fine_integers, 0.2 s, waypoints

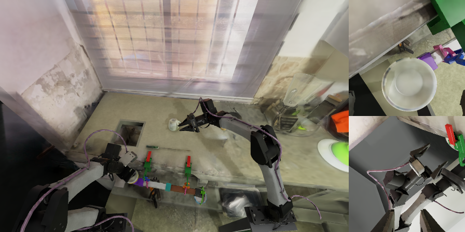R 405 9 193, -19 95 -26, -56 -32 -76, 21. L 242 307 46, 26 -26 -93, -65 -76 3, 89. Camera -79 64 875, 64 -3 -77, -4 -100 0
40497,871,19322,-18272,4302,5960,2138,24162,30730,4558,27560,-10174,5049,8907

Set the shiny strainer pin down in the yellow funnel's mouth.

40492,860,19296,-18273,4303,5961,2138,23223,30957,6344,27598,-10094,4295,8960
